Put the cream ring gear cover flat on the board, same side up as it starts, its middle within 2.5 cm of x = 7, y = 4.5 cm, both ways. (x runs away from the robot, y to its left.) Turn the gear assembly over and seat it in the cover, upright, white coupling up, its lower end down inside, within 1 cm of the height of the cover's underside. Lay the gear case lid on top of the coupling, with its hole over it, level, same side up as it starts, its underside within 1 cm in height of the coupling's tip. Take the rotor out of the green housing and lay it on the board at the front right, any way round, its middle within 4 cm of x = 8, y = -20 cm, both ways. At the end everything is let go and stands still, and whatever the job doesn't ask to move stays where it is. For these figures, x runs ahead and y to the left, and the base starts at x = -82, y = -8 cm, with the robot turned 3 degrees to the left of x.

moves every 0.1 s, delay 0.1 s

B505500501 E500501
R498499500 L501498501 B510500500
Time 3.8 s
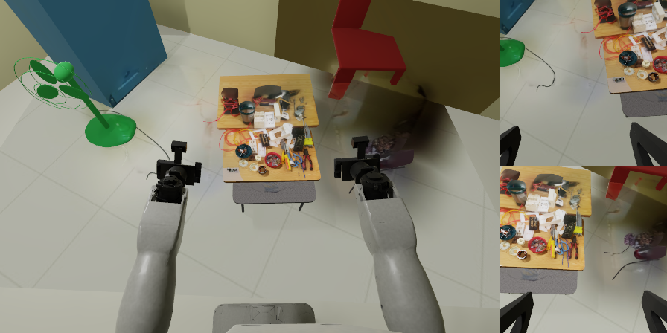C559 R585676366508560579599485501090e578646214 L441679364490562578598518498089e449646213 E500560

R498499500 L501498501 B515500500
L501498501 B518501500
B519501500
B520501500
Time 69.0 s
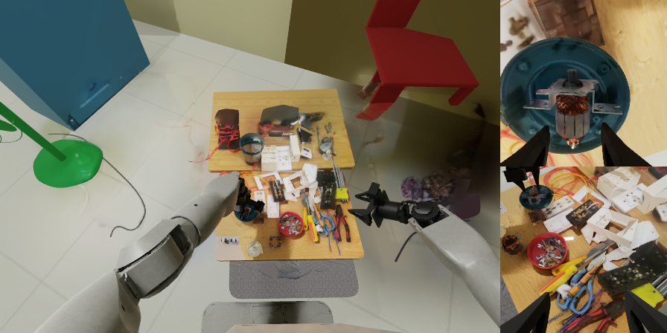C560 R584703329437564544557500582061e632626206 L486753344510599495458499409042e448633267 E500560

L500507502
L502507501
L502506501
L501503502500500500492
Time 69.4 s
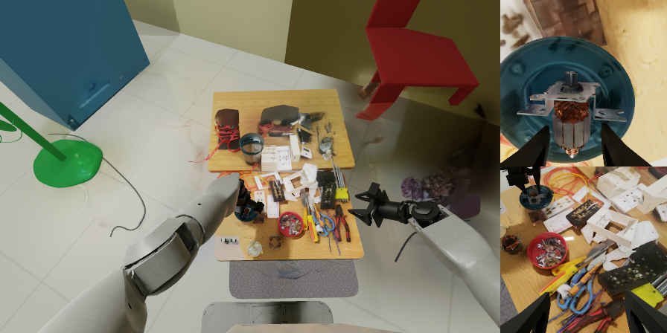C560 R584703329437564544557500582061e632626206 L486756344510599495458499409042e452633268 E500560

L501501502500501500492
L500500503500500500485
L500499503500500500485
L499499501500500500485
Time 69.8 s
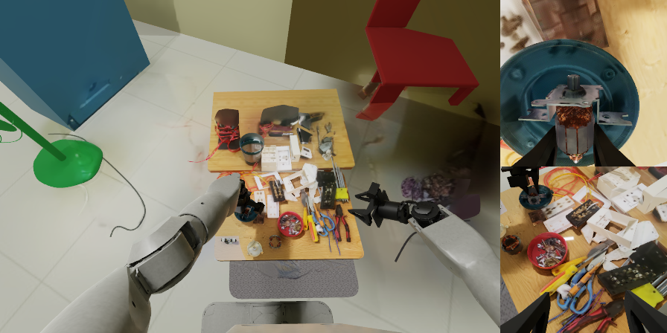C560 R584703329437564544557500582061e632626206 L486756344510599495458499409028e453633268 E500560

L500499501500500500485
L500500501500500500492
L500501500500500500492
L499501501500500500492
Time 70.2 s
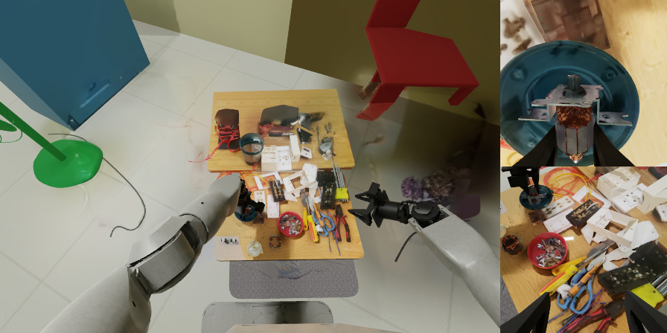C560 R584703329437564544557500582061e632626206 L487756344510599495458500409028e454633268 E500560

hold
hold
hold
hold
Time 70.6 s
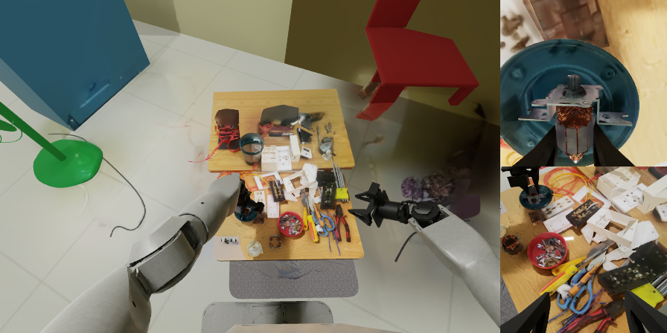C560 R584703329437564544557500582061e632626206 L486756344510599495458499409028e453633268 E500560

L500491501
L500483500
L500473499
L496468497
L514474486500495499490
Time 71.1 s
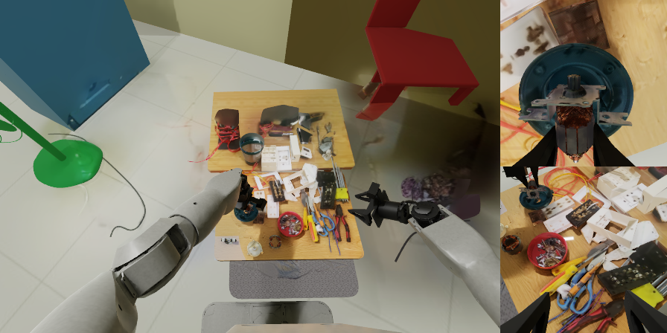C560 R584703329437564544557500582061e632626206 L488747346509599495456500410028e445634266 E500560

L533484473500491498490
L553497459498491497490
L565504452497491496490
L565505455498490496490
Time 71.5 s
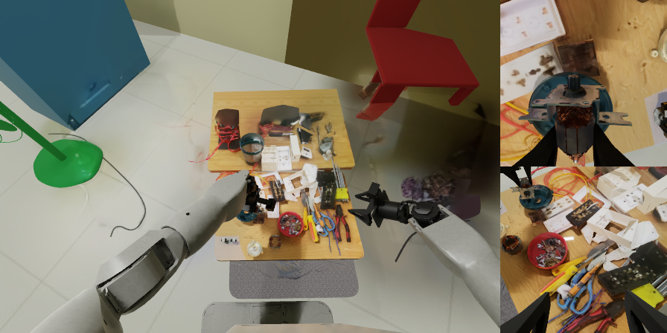C560 R584703329437564544557500582061e632626206 L499740338510599497468501405028e440637259 E500560

L564503457499490495490
L562502459499490495490
L561503458498489496490
L563502458498489496490
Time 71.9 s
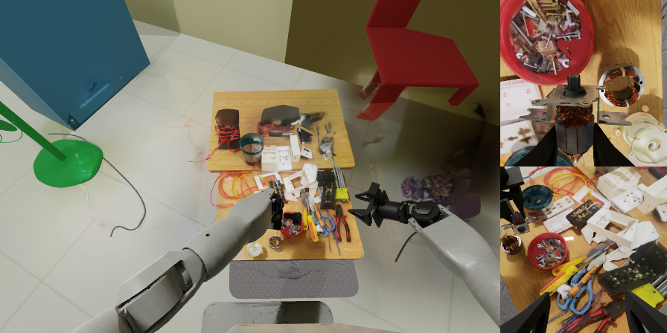C560 R584703329437564544557500582061e632626206 L522742322515599498482501402028e449642249 E500560

L565501459499490496490
L561507459498491496490
L555513462498491496490
L535525475498494497490
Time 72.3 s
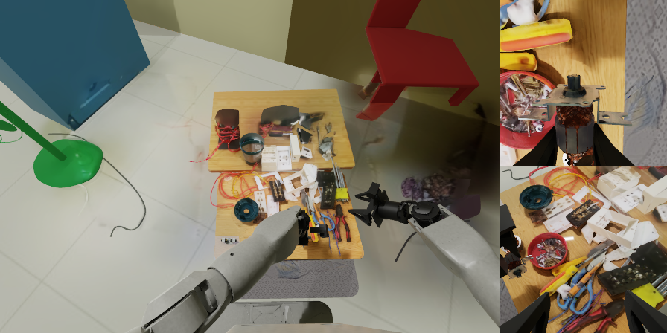C560 R584703329437564544557500582061e632626206 L544743309520598500496501400028e462645240 E500560

L516533485498497499490
L504532492
L499526499
L502517500
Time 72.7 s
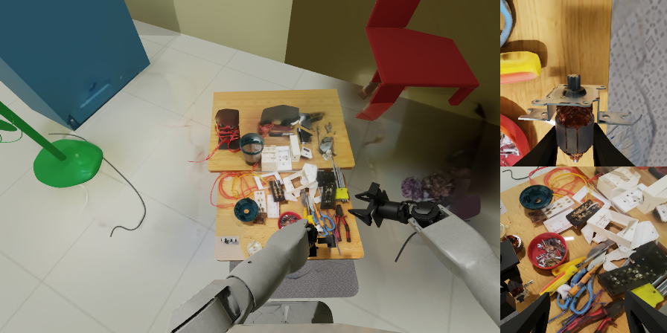C560 R584703329437564544557500582061e632626206 L550756302520598499500499400028e474645238 E500560

L506510501
L509505501
L506504501
L503503501e500499507
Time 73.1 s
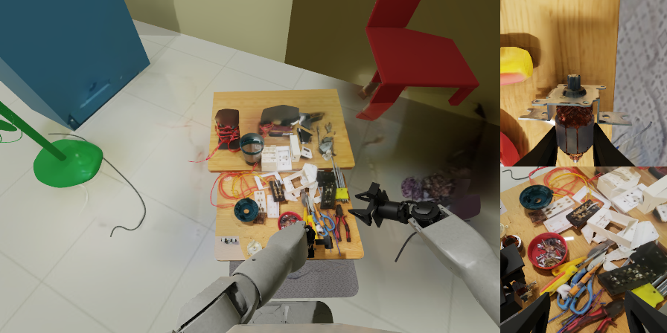C560 R584703329437564544557500582061e632626206 L550760303520598499500499400028e478644239 E500560

L503502500e498499507
L499502501
L498501503
hold
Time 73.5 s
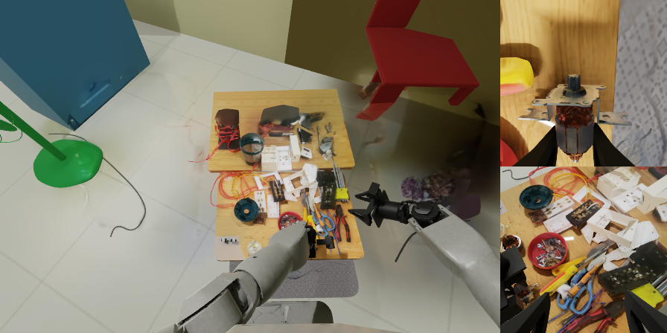C560 R584703329437564544557500582061e632626206 L551760303521598499500499400028e478643241 E500560

hold
hold
hold
L500501500500500500517
L500501500500500500517
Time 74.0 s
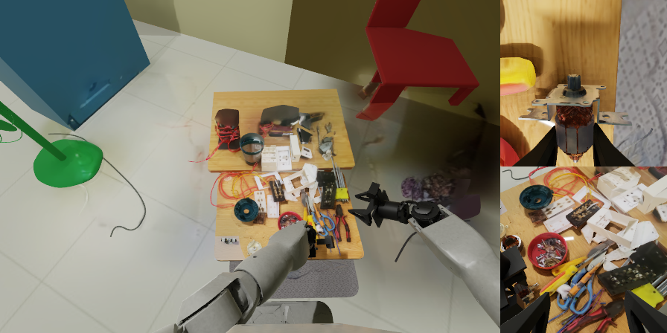C560 R584703329437564544557500582061e632626206 L551760303521598499500499400029e478643241 E500560

L500501500501500500512
hold
L500502498
hold
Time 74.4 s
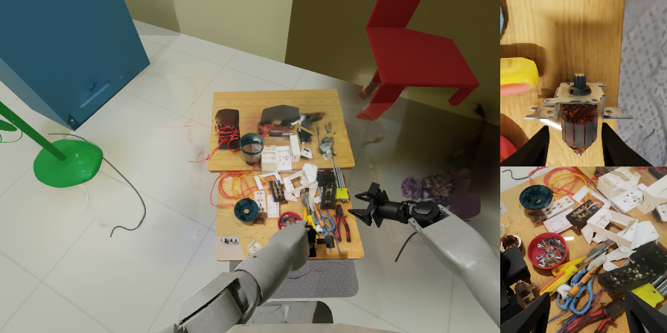C560 R584703329437564544557500582061e632626206 L551760303521598500500500400043e477643241 E500560

L496486499
L493471500
L485463500
L478464499
L473463498
